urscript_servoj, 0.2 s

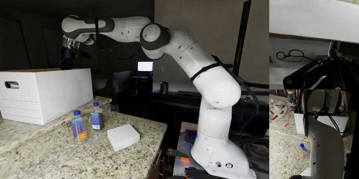R joints -8 42 25 -51 -9 109 -11, 813 112 341, 30 17 -94, -37 93 5, 0. Camera 109 525 407, 44 -87 -24, -89 -45 -2
servoj([-0.1358, 0.7270, 0.4307, -0.8872, -0.1519, 1.9038, -0.1871])
rq_move(254)

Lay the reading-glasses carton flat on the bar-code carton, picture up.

servoj([-0.1625, 0.7012, 0.4276, -0.9145, -0.1424, 1.9515, -0.1775])
rq_move(255)
